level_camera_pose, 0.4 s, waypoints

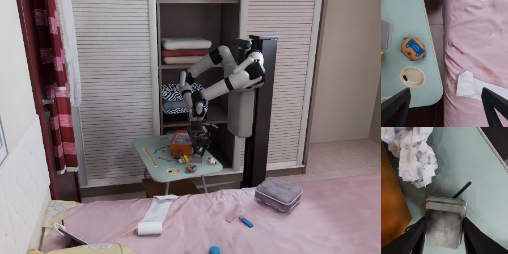R 51 829 1821, -12 99 11, 93 15 -34, 40. L 27 668 1565, -1 100 0, 21 0 -98, 79. Camera 851, 0 34 94, 100 0 0
R513707705488599511593515466040 L507667641499600500521500402079

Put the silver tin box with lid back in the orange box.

R514704705490599511593513465000 L507667641499600500521500402080
